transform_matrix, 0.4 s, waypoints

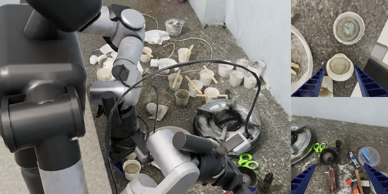R 437 -294 180, 79 13 -60, 18 -98 1, 103. L 187 -99 47, 9 -22 -97, -93 -37 0, 66. Camera 43 -738 979, 20 69 -70, 96 -28 0
right matrix: 0.585 0.178 0.791 0.437 0.117 -0.984 0.135 -0.294 0.802 0.014 -0.597 0.180; gripper: 0.103
left matrix: 0.361 -0.928 0.093 0.187 -0.901 -0.372 -0.224 -0.099 0.243 -0.003 -0.970 0.047; gripper: 0.066

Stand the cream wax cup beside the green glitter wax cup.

right matrix: 0.585 0.178 0.791 0.437 0.117 -0.984 0.134 -0.294 0.803 0.014 -0.596 0.181
left matrix: 0.366 -0.926 0.092 0.186 -0.898 -0.378 -0.226 -0.100 0.244 0.000 -0.970 0.064
